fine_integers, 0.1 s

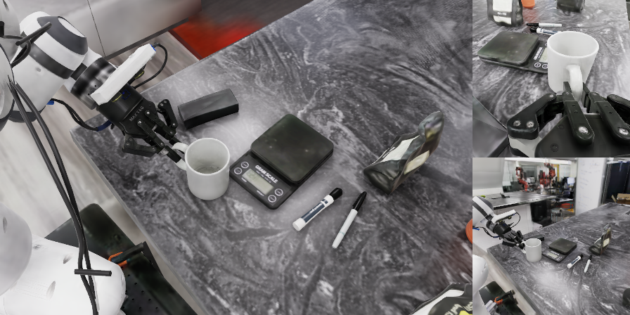R 318 98 63, 24 -83 -50, -96 -27 -1, 18. Camera 45 -351 779, 39 42 -82, 72 -69 0
31764,9785,6268,18306,-13900,10639,1821

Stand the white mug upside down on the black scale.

31396,10594,11606,18448,-14045,10320,9
